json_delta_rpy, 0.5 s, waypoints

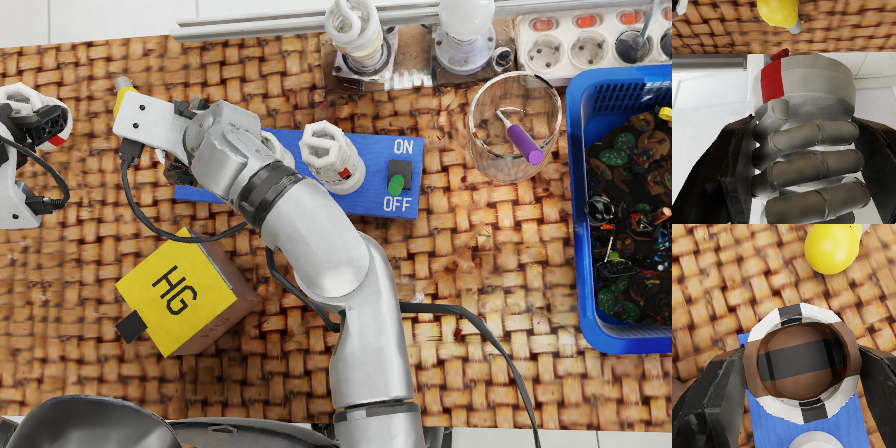R 349 132 100, 16 61 -78, 97 -26 -1, 58. L 352 242 220, 56 5 -83, -5 100 3, 52. Camera 145 -202 853, 15 19 -97, 4 -98 -18

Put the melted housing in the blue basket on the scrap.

{"right": {"position": {"x": 2.9, "y": -1.5, "z": 14.5}, "rotation": {"roll": 0.5, "pitch": -0.1, "yaw": -1.1}, "grip": 0.57}, "left": {"position": {"x": 0.0, "y": 0.0, "z": -0.3}, "rotation": {"roll": -0.2, "pitch": 0.1, "yaw": -0.1}, "grip": 0.51}}
